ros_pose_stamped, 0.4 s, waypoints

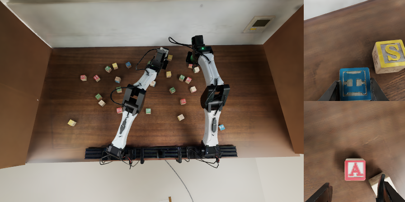R 578 -230 85, 38 -11 -92, -26 -96 1, 47. L 627 -33 33, 72 -27 -64, -36 -93 -1, 28. Camera 38 53 933, 30 0 -95, -1 -100 0
right_pose: {position: {x: 0.5782, y: -0.2297, z: 0.0845}, orientation: {x: 0.971, y: -0.129, z: 0.199, w: 0.030}}
right_gripper: {position: 0.0470}
left_pose: {position: {x: 0.6275, y: -0.0334, z: 0.0329}, orientation: {x: 0.889, y: -0.167, z: 0.419, w: 0.074}}
left_gripper: {position: 0.0279}

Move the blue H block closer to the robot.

right_pose: {position: {x: 0.5780, y: -0.2289, z: 0.0851}, orientation: {x: 0.971, y: -0.129, z: 0.199, w: 0.029}}
right_gripper: {position: 0.0463}
left_pose: {position: {x: 0.6374, y: -0.0386, z: 0.0629}, orientation: {x: 0.889, y: -0.167, z: 0.420, w: 0.074}}
left_gripper: {position: 0.0000}
